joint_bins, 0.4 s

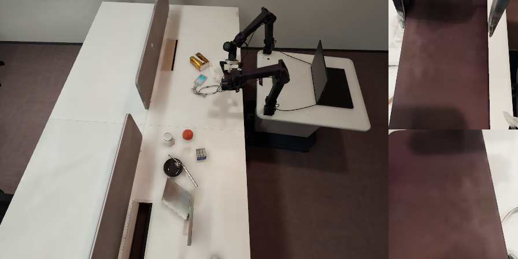R joints 41 111 81 -19 -38 -36, 306 99 130, -3 80 -60, 100 2 -3, 86. L joints 7 90 74 -74 45 92, 294 216 171, 6 -70 -71, -99 -10 2, 87. Camera 421 1155 1258, 6 -45 -89, -99 -14 0

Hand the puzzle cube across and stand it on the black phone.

109 100 89 154 142 150 133 164 129 126 133 127 122 255
